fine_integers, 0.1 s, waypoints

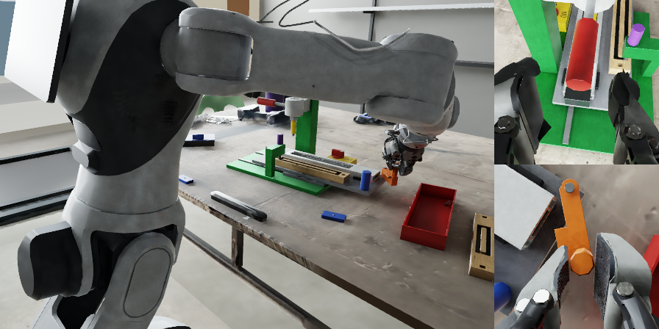R 550 -315 86, 49 43 -76, 64 -76 -2, 17. L 483 162 235, 25 -90 -35, -96 -27 0, 45. Camera -370 -711 445, 64 68 -36, 73 -68 0
55032,-31470,8585,-25717,-9299,-9323,1741,48289,16189,23507,17015,-12869,11804,4456

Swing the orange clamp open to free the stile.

59316,-32751,8585,-23906,-12184,-8810,1029,48285,16185,23505,17037,-12850,11824,4504
